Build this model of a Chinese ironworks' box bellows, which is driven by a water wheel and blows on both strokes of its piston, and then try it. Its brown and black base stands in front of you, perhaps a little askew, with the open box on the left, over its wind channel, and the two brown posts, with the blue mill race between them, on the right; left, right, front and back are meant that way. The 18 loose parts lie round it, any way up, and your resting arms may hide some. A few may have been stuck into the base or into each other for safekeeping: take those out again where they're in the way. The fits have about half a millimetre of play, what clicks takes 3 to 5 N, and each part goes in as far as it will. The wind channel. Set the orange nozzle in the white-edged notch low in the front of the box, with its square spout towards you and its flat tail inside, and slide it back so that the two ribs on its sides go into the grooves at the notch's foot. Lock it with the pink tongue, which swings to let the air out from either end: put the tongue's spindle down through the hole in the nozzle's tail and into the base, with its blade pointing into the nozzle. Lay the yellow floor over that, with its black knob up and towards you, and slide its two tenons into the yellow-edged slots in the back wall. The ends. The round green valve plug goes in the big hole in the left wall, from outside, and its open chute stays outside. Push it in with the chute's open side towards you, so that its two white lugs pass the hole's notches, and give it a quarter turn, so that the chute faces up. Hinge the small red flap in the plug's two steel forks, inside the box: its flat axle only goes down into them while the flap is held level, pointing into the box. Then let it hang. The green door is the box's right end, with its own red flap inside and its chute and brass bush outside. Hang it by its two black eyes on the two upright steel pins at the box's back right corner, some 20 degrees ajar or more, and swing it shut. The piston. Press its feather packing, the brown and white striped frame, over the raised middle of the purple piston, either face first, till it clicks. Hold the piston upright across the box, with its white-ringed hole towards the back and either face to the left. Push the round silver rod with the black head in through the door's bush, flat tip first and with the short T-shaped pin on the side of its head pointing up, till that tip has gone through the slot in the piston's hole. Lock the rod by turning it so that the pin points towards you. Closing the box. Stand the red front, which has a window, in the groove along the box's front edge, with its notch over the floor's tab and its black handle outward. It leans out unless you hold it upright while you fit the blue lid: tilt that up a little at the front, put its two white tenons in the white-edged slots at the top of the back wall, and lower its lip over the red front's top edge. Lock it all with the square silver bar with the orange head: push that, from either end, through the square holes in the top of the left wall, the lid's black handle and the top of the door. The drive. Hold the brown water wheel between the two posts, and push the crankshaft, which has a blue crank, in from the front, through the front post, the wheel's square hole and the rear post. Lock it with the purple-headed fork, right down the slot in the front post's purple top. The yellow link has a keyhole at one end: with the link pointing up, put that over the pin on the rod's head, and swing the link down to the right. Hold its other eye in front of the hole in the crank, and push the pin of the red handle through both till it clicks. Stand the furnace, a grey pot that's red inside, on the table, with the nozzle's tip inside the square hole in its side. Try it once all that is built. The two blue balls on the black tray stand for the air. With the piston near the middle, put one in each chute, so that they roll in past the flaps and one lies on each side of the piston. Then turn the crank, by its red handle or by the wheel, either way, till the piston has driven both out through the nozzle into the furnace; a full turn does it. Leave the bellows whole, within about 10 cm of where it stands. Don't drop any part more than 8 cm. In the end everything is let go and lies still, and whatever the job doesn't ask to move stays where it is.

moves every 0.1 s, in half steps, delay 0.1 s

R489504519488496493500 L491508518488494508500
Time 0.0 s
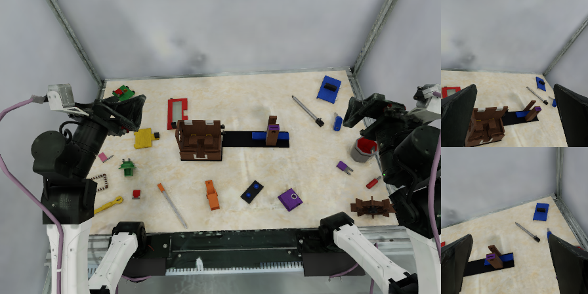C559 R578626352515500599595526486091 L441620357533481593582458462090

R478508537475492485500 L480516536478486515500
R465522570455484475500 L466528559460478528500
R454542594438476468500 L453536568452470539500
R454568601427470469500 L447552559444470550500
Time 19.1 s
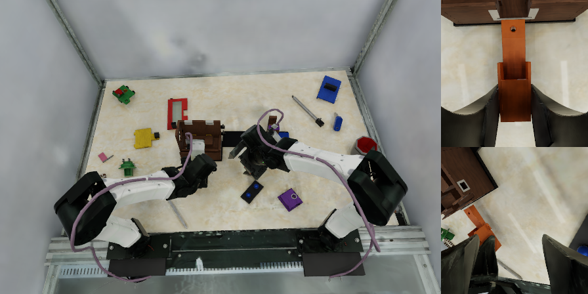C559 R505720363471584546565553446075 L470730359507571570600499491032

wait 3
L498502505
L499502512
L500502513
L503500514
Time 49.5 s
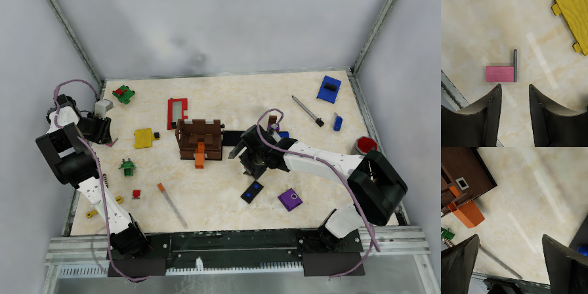C559 R505720363471584546565553446075 L381730400530585543588493452031

L506496508
L507500510502502504500
L506500508
L505500506
L504500505
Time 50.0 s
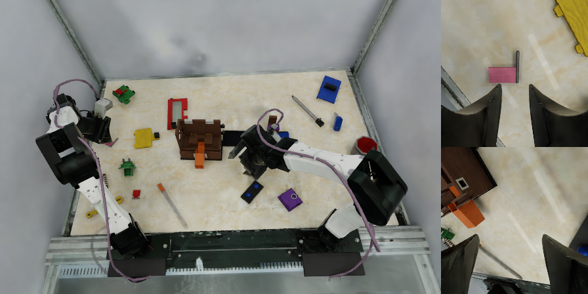C559 R505720363471584546565553446075 L380729400530585544588494452031

L505500502
L505500502
L505500502
L505500502
L504500500
hold
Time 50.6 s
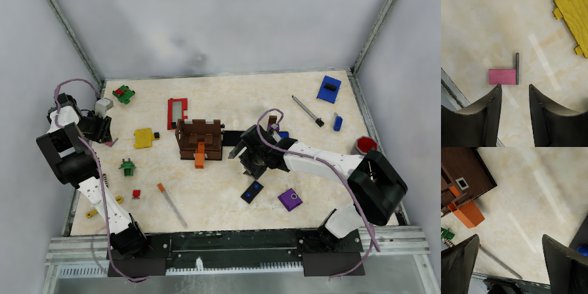C559 R505720363471584546565553446075 L381729401530585544587494451031

hold
L496500497
L496502497
hold
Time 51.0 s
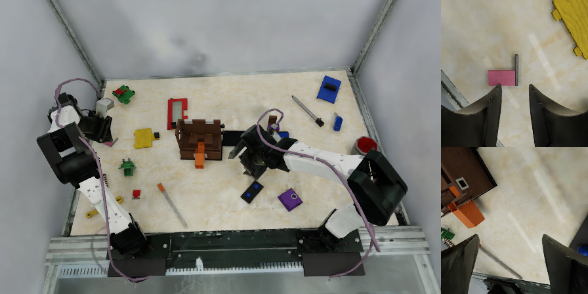C559 R505720363471584546565553446075 L381729401530585544587495451031

hold
hold
hold
hold
L506512504499500498489
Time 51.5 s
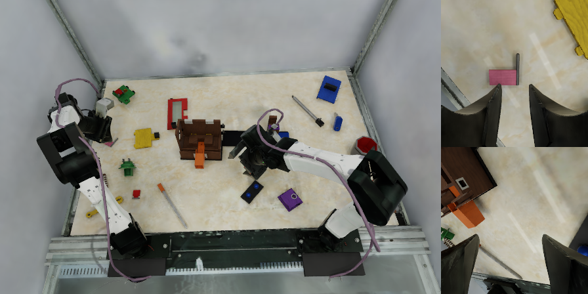C559 R505720363471584546565553446075 L381729401529585544587495451029

L513524509501500497489
L513524509501500497491
L518534509
L516538510
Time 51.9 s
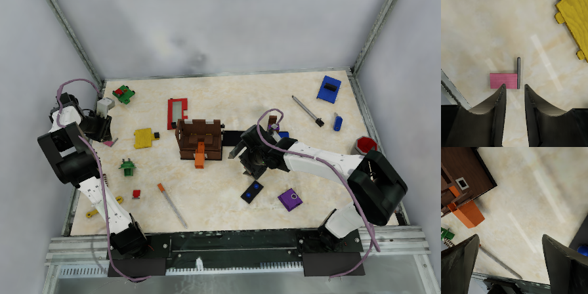C559 R505720363471584546565553446075 L382730402529585545587496451020

L516542510
L514540506
L512544503494500496500
L512546501493500495500
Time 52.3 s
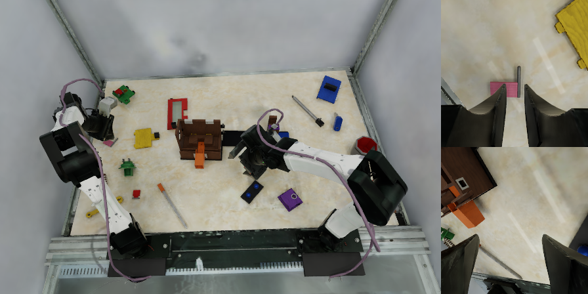C559 R505720363471584546565553446075 L383731405528584547587498451020

L511546499493500495500
L513546498493500495500
L513544498493500495500
L513540498493500495500
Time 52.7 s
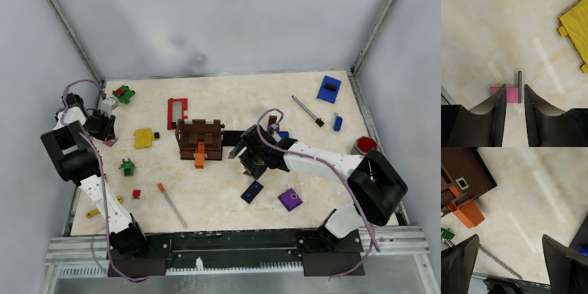C559 R505720363471584546565553446075 L383734406528584547587498451020

L513540498493500495500
L512538497494500496500
L511536495494500496500
L510534493494500496500
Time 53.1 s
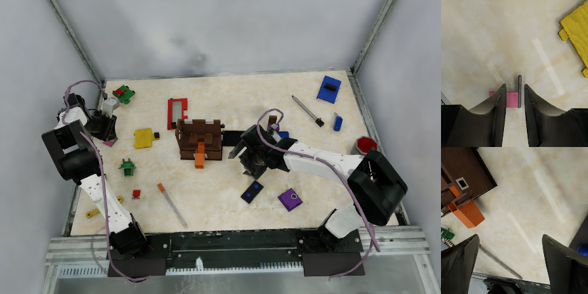C559 R505720363471584546565553446075 L384735406528584547587498451020

L510532493493500495500
L507530492493500495500
L507528492494500496500
L506518495
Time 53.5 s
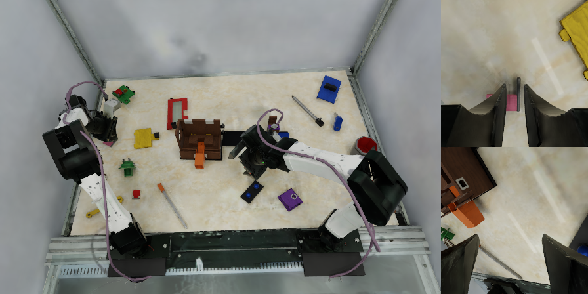C559 R505720363471584546565553446075 L384738406529584545587495452020

L505506497
L504504498
L504504498
L504504498
L504504498
L504504498
L504504498
L504504498
L504504498
L504504498
L504504498
L504504498497500499490
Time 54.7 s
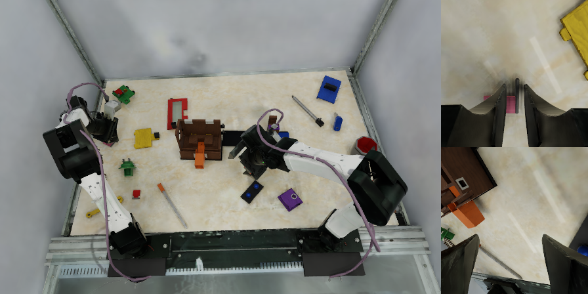C559 R505720363471584546565553446075 L384738406529584545588495452019

L504504498497500499490
L505504496497500499493
L504504494
L504504494
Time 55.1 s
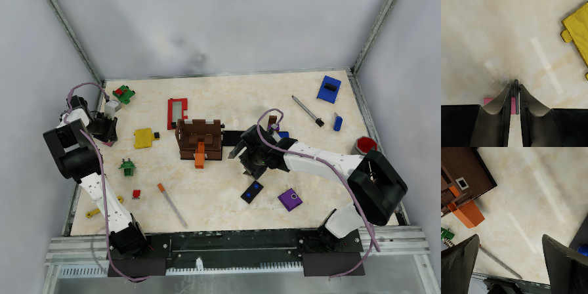C559 R505720363471584546565553446075 L384738406529584546587496452009

L504504494
L504504494
L504504494
L504504494
L504504494
L504504494
L504504494496500497492
L504504494496500497492
L505502496
L503502496
